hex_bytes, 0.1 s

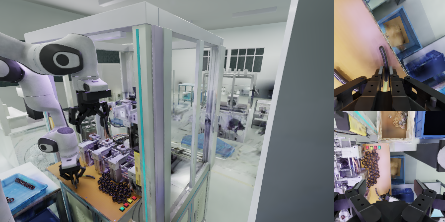R -293 245 573, -2 100 0, -58 -1 -81, 85. L -530 652 754, -5 100 6, -90 -2 -44, 9. Camera 897, 0 29 96, 100 0 0

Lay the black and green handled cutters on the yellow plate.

800800800800800800003804804802800800800FFB
